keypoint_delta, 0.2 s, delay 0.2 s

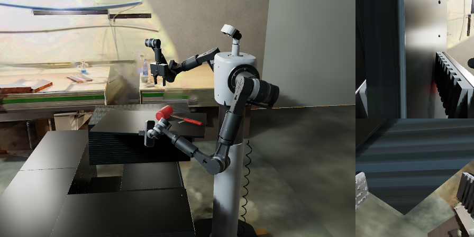R -128 532 2185, 4 100 -1, -73 3 68, 80. L -186 722 1727, -25 34 90, 4 -93 36, 34. Camera 1031, 0 34 94, 100 0 0

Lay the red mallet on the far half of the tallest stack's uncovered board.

R503497455487501491499499503 L500500500499531488501469512
